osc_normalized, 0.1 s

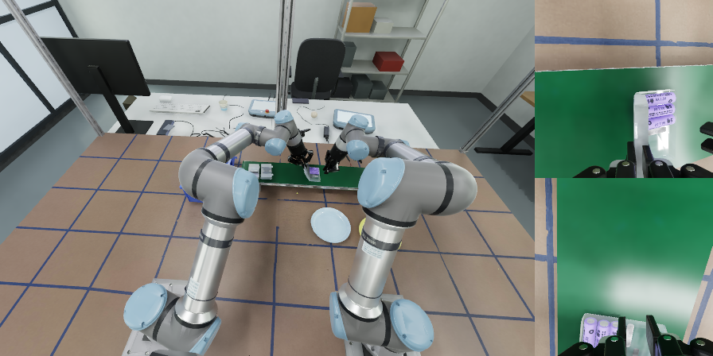R 666 -240 121, 2 22 -97, -99 -15 -5, 21. L 678 -130 134, -1 -42 -91, -2 -91 42, 9. Camera -115 29 936, 66 3 -75, 6 -100 2

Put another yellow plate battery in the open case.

[-0.050, -0.094, -0.010, -0.016, -0.021, 0.095, 0.52, 0.000, 0.000, 0.000, 0.000, 0.000, 0.000, 0.99]
